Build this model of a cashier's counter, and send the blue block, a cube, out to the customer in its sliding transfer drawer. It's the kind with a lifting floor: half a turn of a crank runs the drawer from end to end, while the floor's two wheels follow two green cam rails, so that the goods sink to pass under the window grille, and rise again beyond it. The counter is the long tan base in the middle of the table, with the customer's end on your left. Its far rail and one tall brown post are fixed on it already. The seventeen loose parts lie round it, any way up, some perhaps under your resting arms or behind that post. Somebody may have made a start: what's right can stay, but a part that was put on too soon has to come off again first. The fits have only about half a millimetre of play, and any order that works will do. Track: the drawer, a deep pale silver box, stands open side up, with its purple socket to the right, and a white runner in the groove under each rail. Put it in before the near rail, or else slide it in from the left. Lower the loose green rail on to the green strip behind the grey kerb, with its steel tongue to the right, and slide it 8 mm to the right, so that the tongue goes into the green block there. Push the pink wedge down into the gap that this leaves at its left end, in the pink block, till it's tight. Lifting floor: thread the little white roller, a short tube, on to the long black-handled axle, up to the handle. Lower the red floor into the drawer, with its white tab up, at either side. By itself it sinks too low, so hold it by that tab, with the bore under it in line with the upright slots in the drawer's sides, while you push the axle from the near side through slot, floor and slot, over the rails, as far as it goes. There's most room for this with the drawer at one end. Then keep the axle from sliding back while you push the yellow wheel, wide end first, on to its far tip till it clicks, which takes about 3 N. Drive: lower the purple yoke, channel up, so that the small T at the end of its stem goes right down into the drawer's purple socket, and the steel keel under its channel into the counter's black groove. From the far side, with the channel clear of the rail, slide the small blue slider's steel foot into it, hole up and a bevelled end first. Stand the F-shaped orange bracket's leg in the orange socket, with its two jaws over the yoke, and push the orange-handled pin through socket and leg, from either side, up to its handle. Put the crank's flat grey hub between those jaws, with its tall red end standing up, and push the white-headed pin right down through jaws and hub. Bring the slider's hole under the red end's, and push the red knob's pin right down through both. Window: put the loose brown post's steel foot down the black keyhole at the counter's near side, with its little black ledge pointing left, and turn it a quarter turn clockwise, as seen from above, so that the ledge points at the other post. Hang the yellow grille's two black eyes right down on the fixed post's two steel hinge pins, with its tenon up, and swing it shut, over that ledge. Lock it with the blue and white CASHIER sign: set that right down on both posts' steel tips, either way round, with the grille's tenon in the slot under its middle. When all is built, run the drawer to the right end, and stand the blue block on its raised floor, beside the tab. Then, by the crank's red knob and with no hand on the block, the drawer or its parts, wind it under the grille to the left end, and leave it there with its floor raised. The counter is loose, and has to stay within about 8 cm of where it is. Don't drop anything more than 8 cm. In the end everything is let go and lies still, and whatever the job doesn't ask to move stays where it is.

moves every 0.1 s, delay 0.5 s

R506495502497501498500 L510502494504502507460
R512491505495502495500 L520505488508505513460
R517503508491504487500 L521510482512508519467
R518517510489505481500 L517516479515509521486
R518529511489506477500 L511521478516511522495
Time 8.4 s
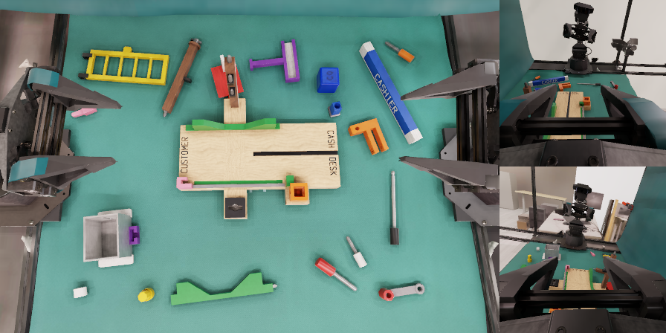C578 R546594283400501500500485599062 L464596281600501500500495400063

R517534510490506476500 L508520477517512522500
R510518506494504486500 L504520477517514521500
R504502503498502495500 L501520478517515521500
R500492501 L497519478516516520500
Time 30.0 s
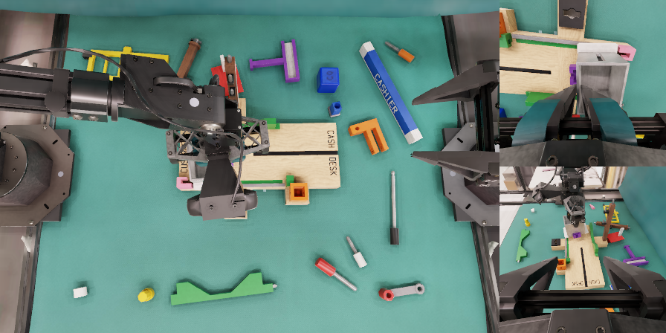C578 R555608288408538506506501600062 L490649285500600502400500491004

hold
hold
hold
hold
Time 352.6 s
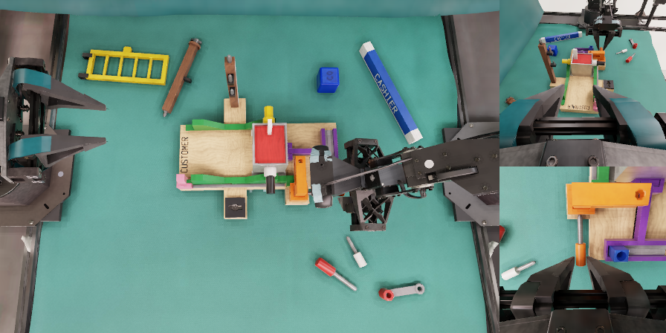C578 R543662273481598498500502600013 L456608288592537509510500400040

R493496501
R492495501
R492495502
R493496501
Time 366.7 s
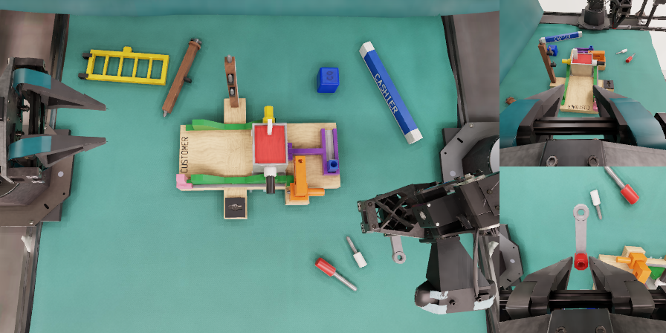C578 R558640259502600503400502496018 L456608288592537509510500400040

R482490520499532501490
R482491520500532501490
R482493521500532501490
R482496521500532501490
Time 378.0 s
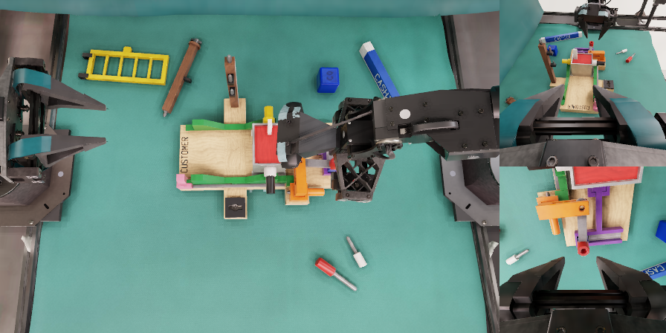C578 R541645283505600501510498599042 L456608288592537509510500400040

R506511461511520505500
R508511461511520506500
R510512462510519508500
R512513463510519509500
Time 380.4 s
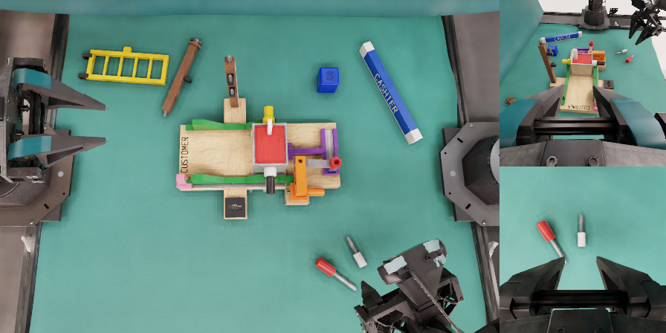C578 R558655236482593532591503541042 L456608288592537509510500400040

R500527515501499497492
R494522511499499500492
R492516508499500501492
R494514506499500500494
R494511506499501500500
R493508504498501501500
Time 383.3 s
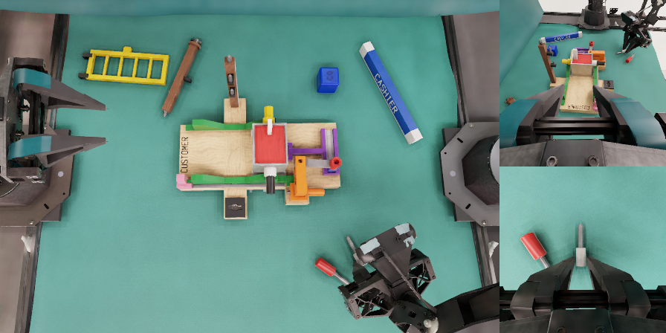C578 R556669242482593532590503543013 L456608288592537509510500400040

hold
R500486502498502499490
R499471505495505498490
R502474513491513493490
R504485518487519487490
R502492517484522486490
R501493514481522487490
R499492509479522489490
R497490506478521491490
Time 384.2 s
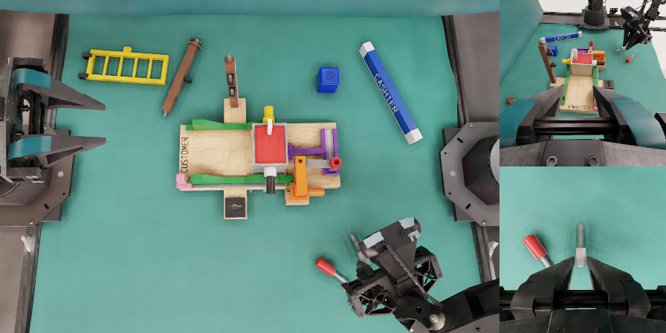C578 R557663243486595529592501540013 L456608288592537509510500400040

R493488505477521493490
R491487505476521495490
R486484504475521498490
R482482505475521500490
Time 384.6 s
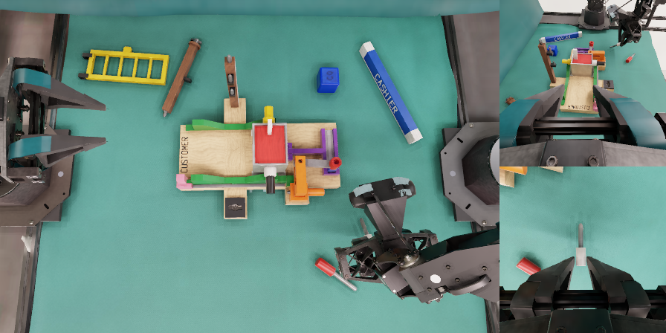C578 R559660249508599510598491517013 L456608288592537509510500400040

R478479508475522503490
R474477510476522505490
R471475515477522508490
R470474517478522509490
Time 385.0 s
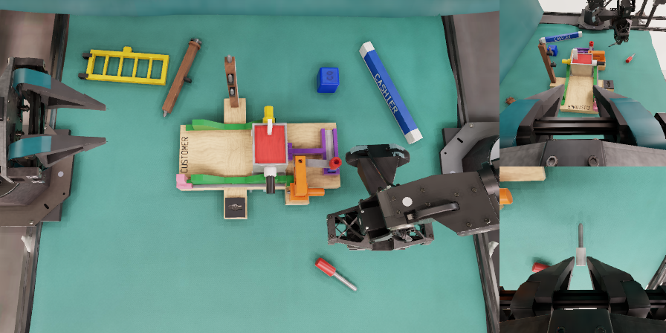C578 R556656252514597479599485497013 L456608288592537509510500400040

R468474524479522511490
R467474528480522513490
R467474534482523515490
R468474539483524515490
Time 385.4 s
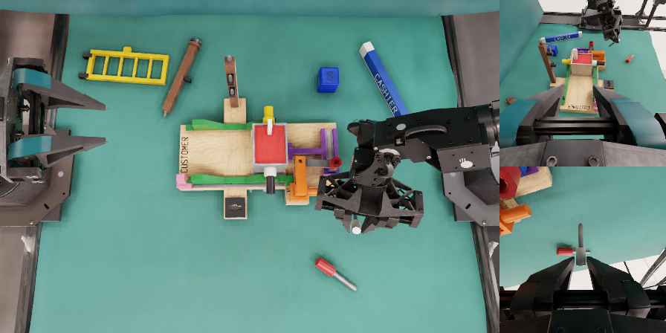C578 R549650255501587450596486477013 L456608288592537509510500400040

R473482539485522513490
R478489537488520511490
R481493532492516511490
R481494529495513511490
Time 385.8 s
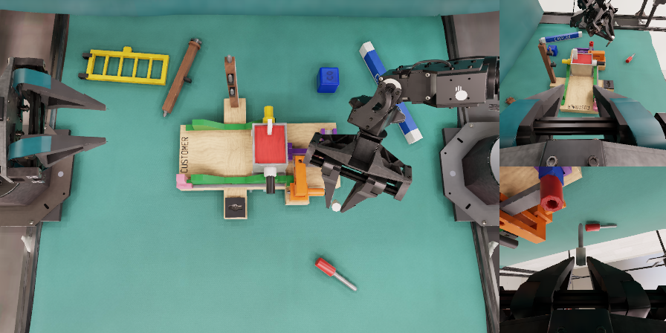C578 R538641263474571434589492456013 L456608288592537509510500400040

R487497518496508507490
R493499509497505503490
R496502503497502500490
R497503501
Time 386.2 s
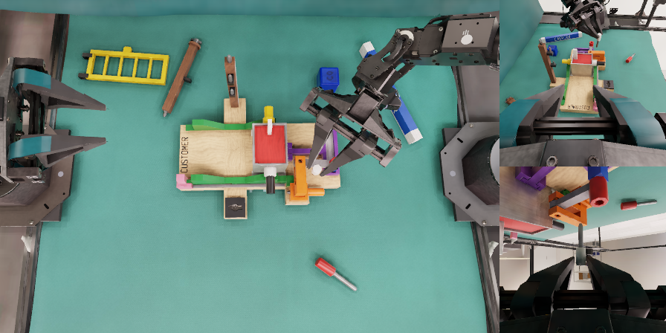C578 R529635277447554435577498436013 L456608288592537509510500400040

R497502500
R497502500
R498501500
hold
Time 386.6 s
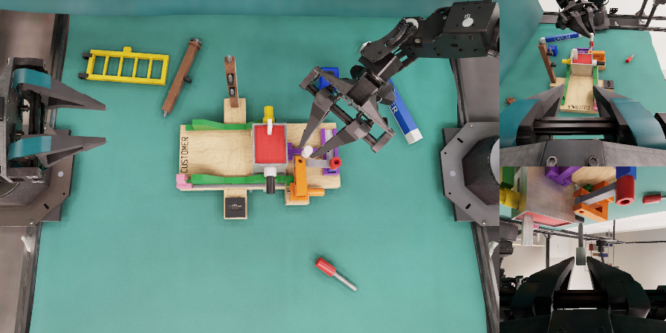C578 R526633282437548439571503430013 L456608288592537509510500400040

hold
hold
hold
hold
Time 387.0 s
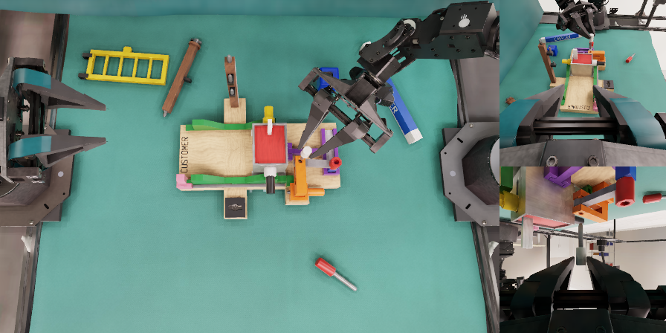C578 R525634282437547438571502429013 L456608288592537509510500400040

R498504501499500499490
R499510502497500498490
R499508502497500499490
R500504502497500500490
R500503501
R501503501
R501504500
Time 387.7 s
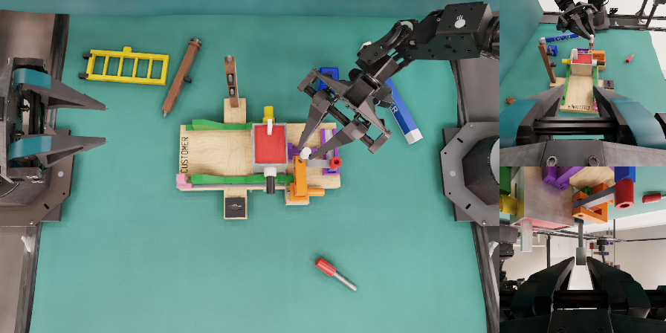C578 R525635282438547437571499429013 L456608288592537509510500400040

R501505500
R501506499
R502506499
R502506500
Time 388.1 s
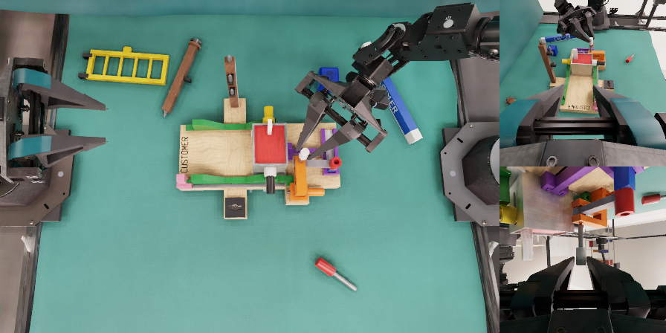C578 R525637282438545436571497430013 L456608288592537509510500400040

R502507500
R502507498
R502508498
R502507498
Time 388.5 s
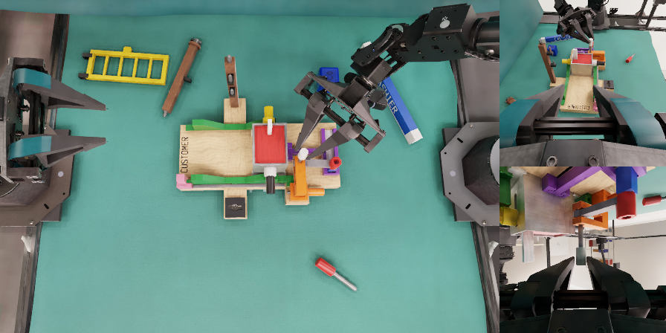C578 R525638282438545436571498430013 L456608288592537509510500400040

R502506498
R502507498
R502507498
R501505499
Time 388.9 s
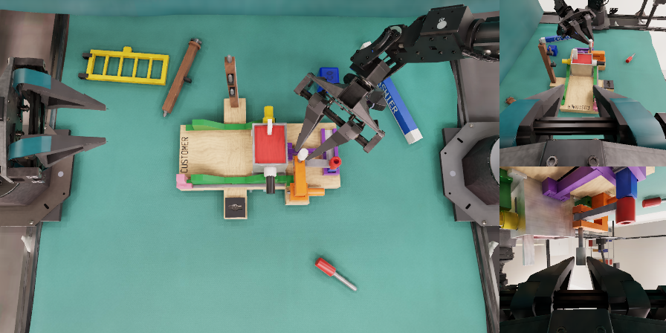C578 R525639283438545435571498430013 L456608288592537509510500400040

R501504499500500500490
R501503498
R501503499
R501502499
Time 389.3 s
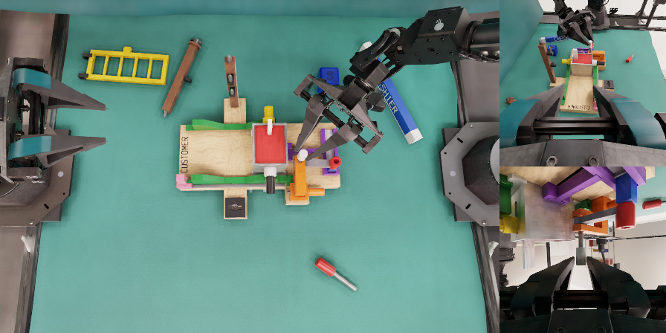C578 R525640283438544436571497430013 L456608288592537509510500400040

R501502499
R501501499
R501501498
hold
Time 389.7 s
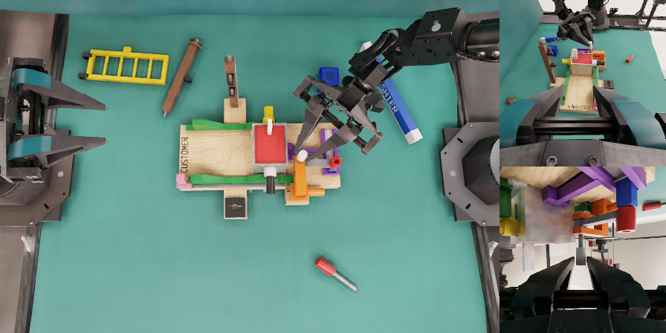C578 R525641283438544435571498430013 L456608288592537509510500400040

hold
hold
hold
R501505499500499499490
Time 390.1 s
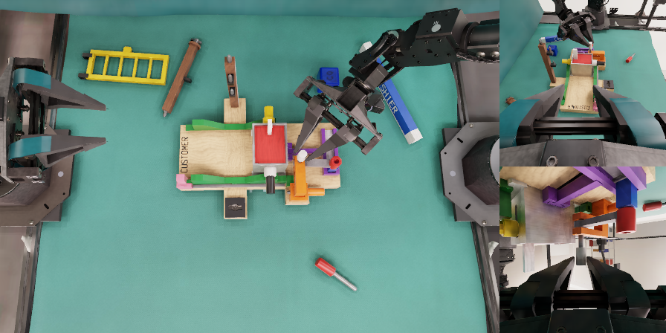C578 R525641283438544436571498429013 L456608288592537509510500400040

R502509498
R502511499
R501510499
R501509498
R500508499
R500506499
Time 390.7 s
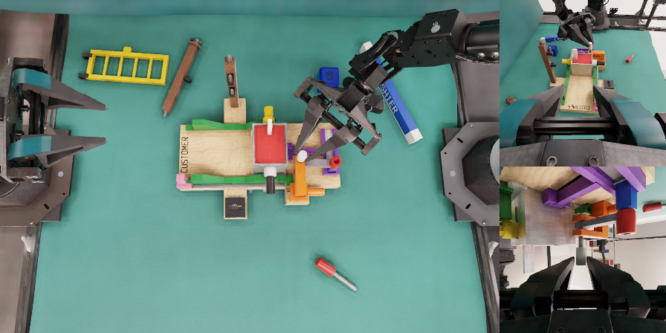C578 R525642283438545436571498429013 L456608288592537509510500400040

R500505500
R499502500
R500503500
R500503499
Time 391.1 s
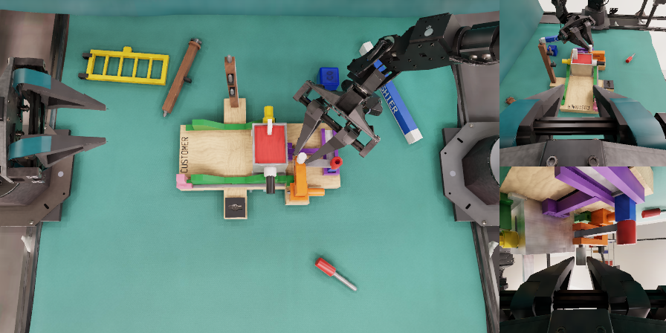C578 R525645282438545436571498430013 L456608288592537509510500400040

R500503499
R500502499
R501502499
R500502499
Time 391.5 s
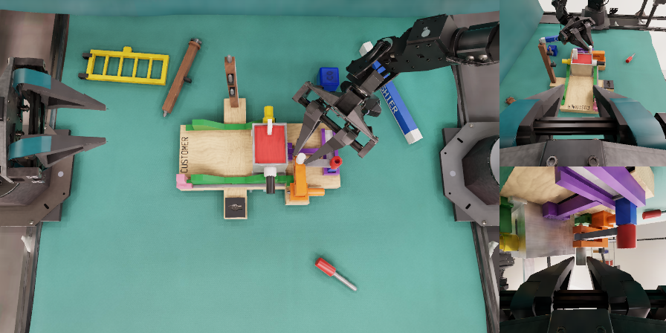C578 R525646282438545436571497429013 L456608288592537509510500400040

R500503499
R501502499
R501502499
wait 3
R500501500500500501524 L522490493501505505490
R500500501500500501524 L544480487502509509490
R501499501500500500518 L559483479504513514494
R500498501 L563492471504517516500
R500495501 L561502465504519516500
R500493501500501502500 L559506463503520515500
R503490505 L557511462502518513500
R506487509 L556513462501517511500
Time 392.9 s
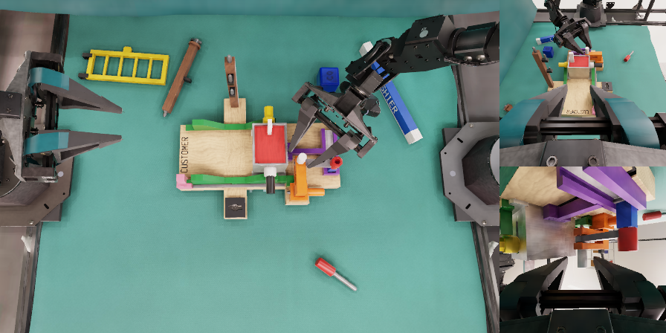C578 R525647283438545436571498430034 L466605286589545505504503400031

R508479512501501504500 L555516464501515508500
R510474515502501505500 L554519466500513506500
R517471508510495506500 L551524467500512505500
R523471503517490507500 L549526467500511504500
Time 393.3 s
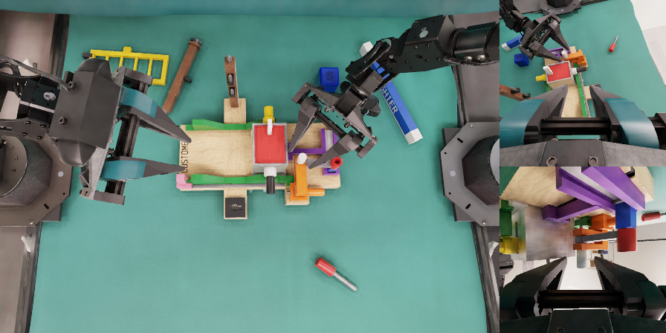C578 R525647282438545436571498430036 L487608274577563489480508402030

R525475496523487508500 L545531467499510503500
R524479492526485508500 L543532468499509502500
R522483491527484509500 L539535470499508501500
R521486490528484509500 L536537471499508501500
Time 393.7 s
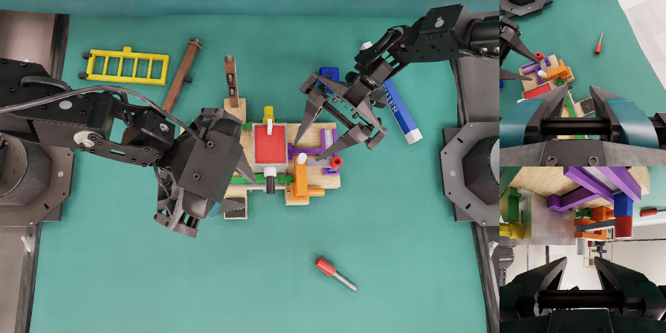C578 R528641285438545436573503431036 L507618263566572478462506408030

R520488493528485510500 L526546472499508502500
R520489495528486510500 L518552473499507504500
R518491498528486511500 L512533478499505501500
R517493500528486511500 L509512481499504497500
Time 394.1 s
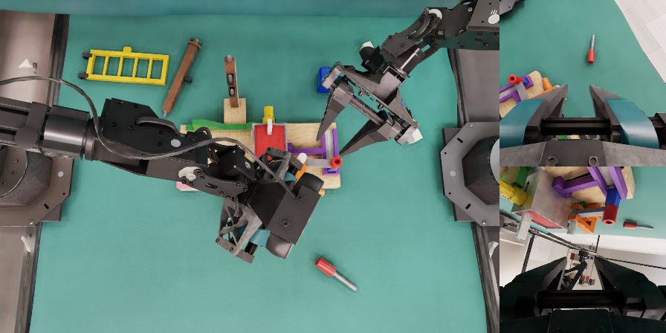C578 R536634285444557440581526448036 L522635253557577471451503413030

R516495502528486511500 L507492485498503495500
R515496503528487512500 L505485490498502496500
R513497503528487512500 L504482493499501496500
R511496505528486512500 L503482495499501497500
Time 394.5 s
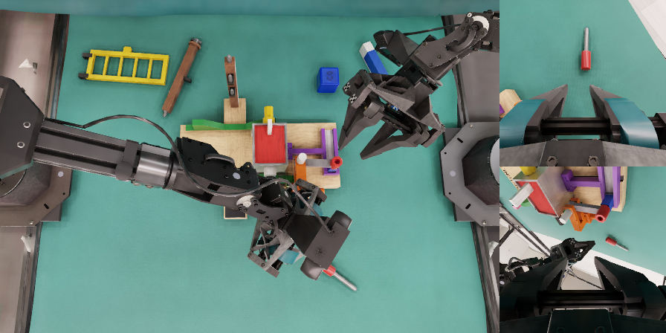C578 R543630283447569451585548477036 L530657245549580467444500417030

R509496506528486513500 L503482494499501497500
R508496507528486513500 L503482494499501497500
R507495507528487513500 L502484496499501497500
R506494507527487513500 L501485496499501497500
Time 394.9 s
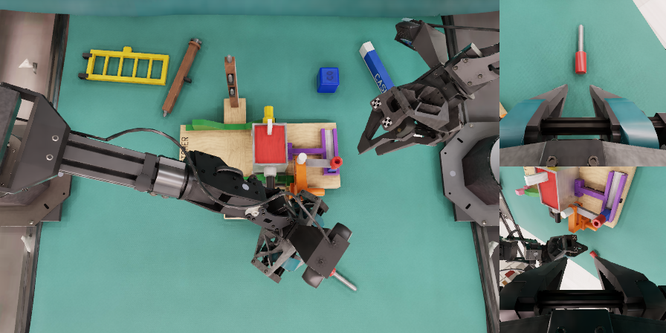C578 R549629284445576466578562510036 L532662242549580465442500419030

R504491506527486514500 L501487498
R504490507527487514500 L501492500
R503488506528487515500 L500497500
R502485505528487515500
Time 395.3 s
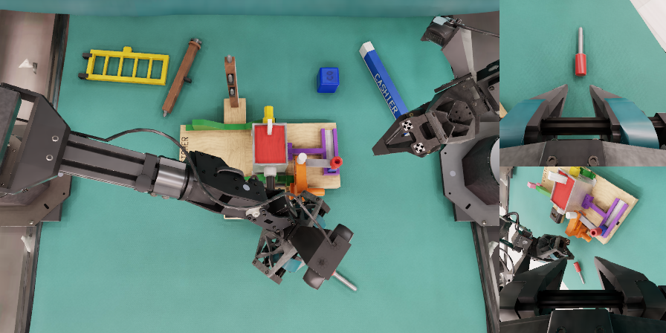C578 R552627286438576482564563545036 L532661241549580465441500419030

R502483503528487515500
R503481503527488515500
R503477502527488516500
R502473501527489517500
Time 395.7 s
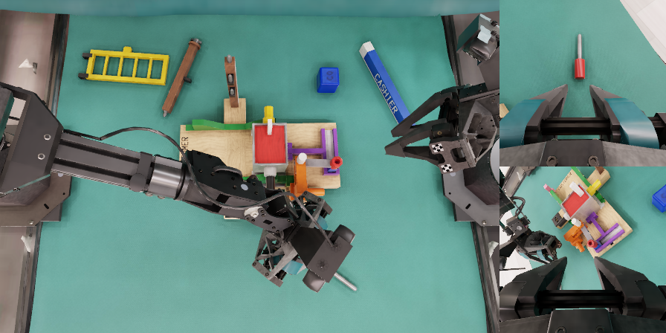C578 R554623288427568494543552574036 L532658241551578464441501419030

R500477500524491514500
R497482499521492510500
R496489499513495506500
R497494500506498503500
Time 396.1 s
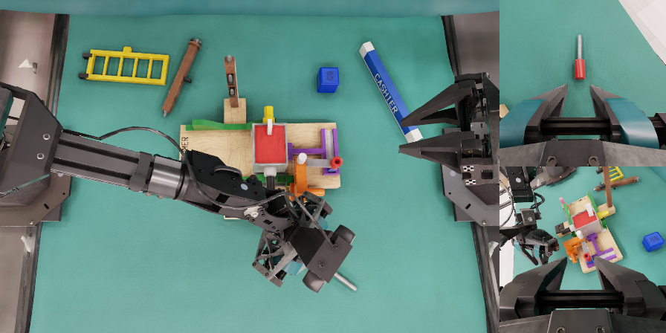C578 R555616288416554502521529593036 L533658240551578464441501419030

R498497501
R498499501
R498499501
R498499501
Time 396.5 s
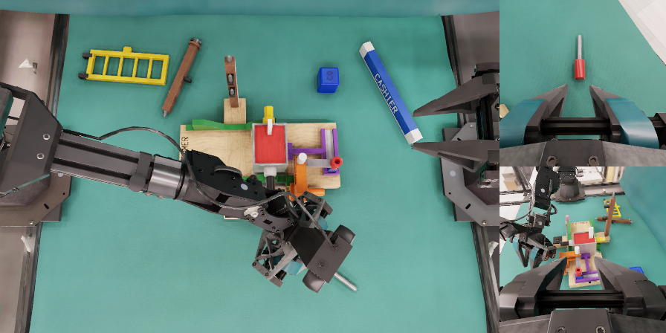C578 R556608288408540505508504600036 L533658240551578464441501419030

R498499501
R498499501
hold
hold
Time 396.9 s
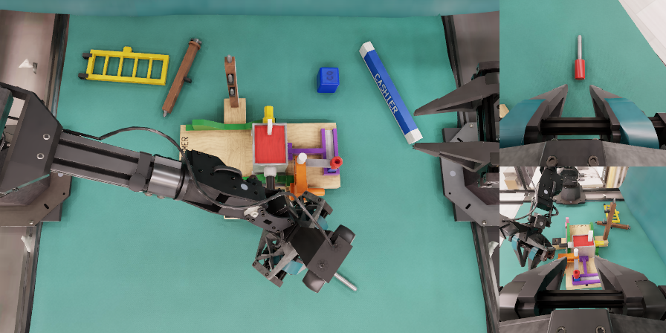C578 R556608287408538505506500600036 L533657241551578464441501419030

R500498500
hold
R499498500
R499498500
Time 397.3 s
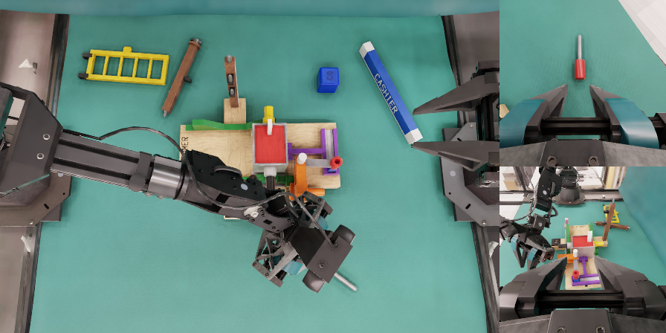C578 R555608288408538506506501600036 L533657241551578464441501419030

hold
hold
hold
hold
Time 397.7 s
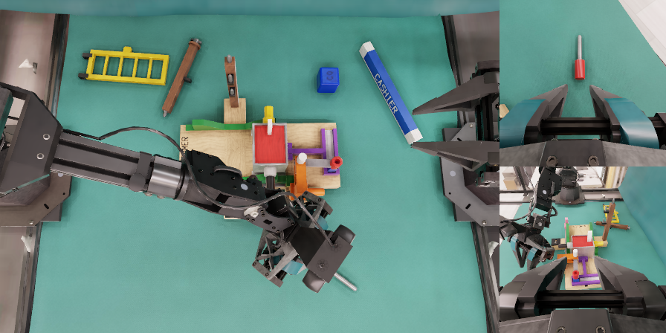C578 R555608288408538506506500600036 L533657241551578464441501419030

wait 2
L508510496
L517521491
L518524489501500501500
L513524488
L511518490
L510516491
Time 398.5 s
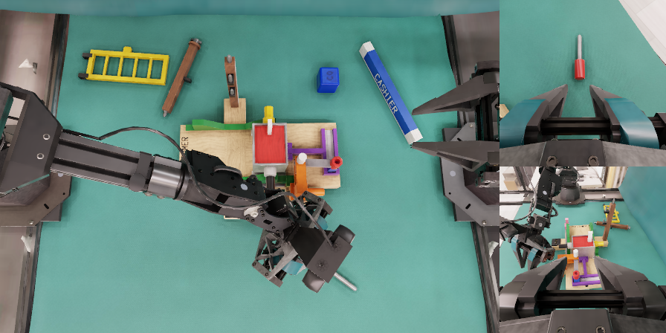C578 R555608288408538506506501600036 L533658240551578464441501419030

L509513494
L507510493
L506508495
L505506495
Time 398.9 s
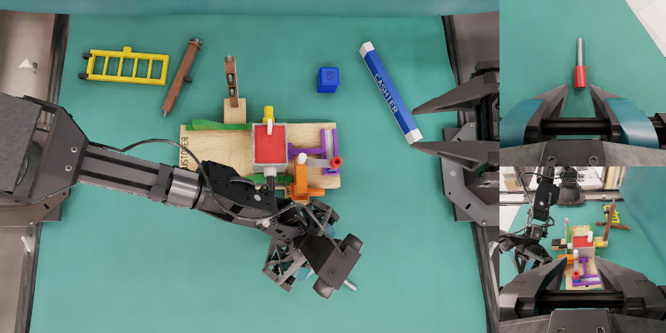C578 R555607288408538506506501600036 L537664238550579464441501419030

L504506497
L503505498
L503504498
L502505498
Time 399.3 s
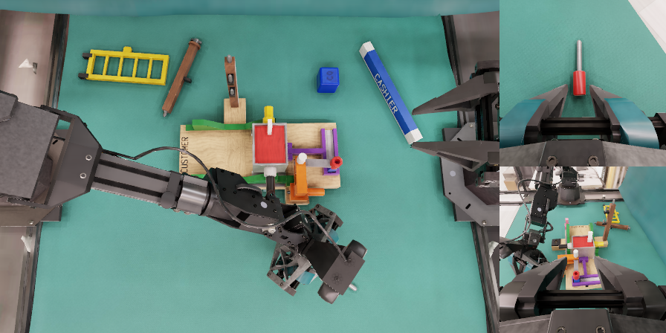C578 R555607288408538506506501600036 L539666236550579464441501419030

L502504498
L502502499
hold
hold
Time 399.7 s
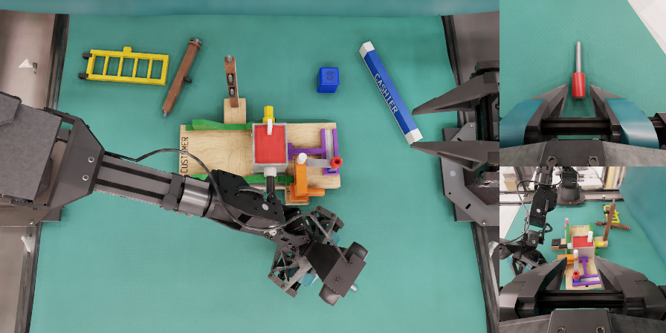C578 R555607288408538506506501600036 L539667235550579464441501419030

hold
hold
hold
hold
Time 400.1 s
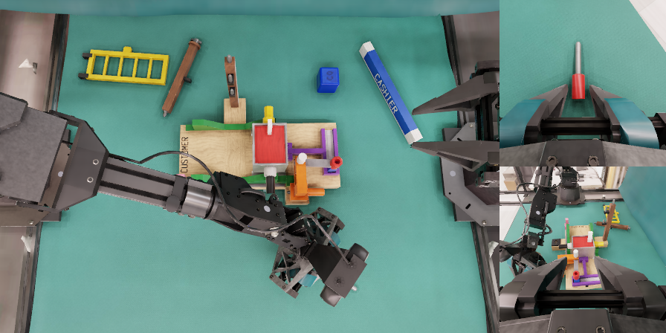C578 R555607288408538506506501600036 L540668235550579465441501419030

L500500500500500500470
L499501500500500501470
L500500500500500500483
L500500500500500500483
L500500500500500500483
hold
L504481500502502497490
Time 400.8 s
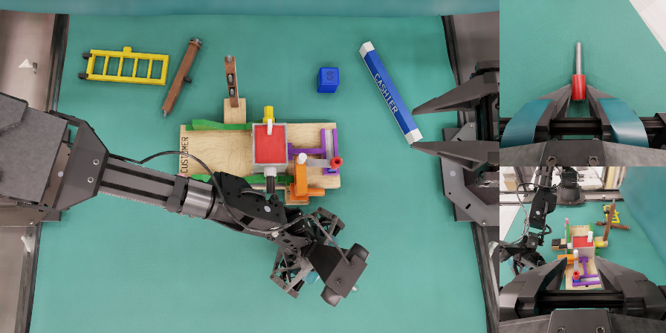C578 R555607288408538506506501600036 L540668235550579465441501419018

L508462500504505495490
L506460503510512493490
L503464506516517491490
L502472511520520492490
L502476513522521492490
L502476516523520493490
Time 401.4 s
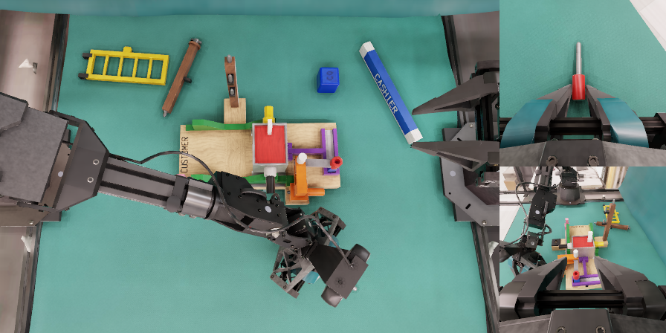C578 R555607288408538506506501600036 L540667235550580465440503420017

L503475518523520492490
L504473520523520493490
L504472521523519493490
L505471523524518494490
